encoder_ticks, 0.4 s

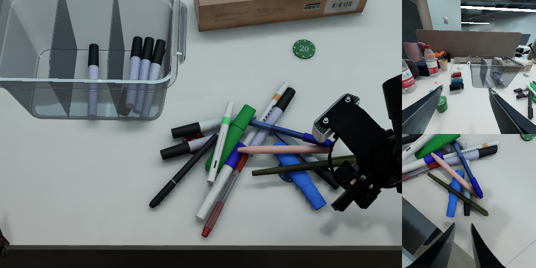R joints 10 89 60 -43 -12 -34, 321 -218 69, 22 25 -94, 71 -71 -2, 30. L joints -1 2 1 2 0 0, 250 300 178, 100 -1 -1, -1 -100 0, 88. Camera 0 1 847, 44 -1 -90, 2 -100 2
2157,3066,2726,1562,1914,1662,30,2040,2069,2063,2076,2047,2051,88

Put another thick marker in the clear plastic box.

2167,3139,2674,1696,1918,1672,32,2040,2069,2063,2076,2047,2051,88
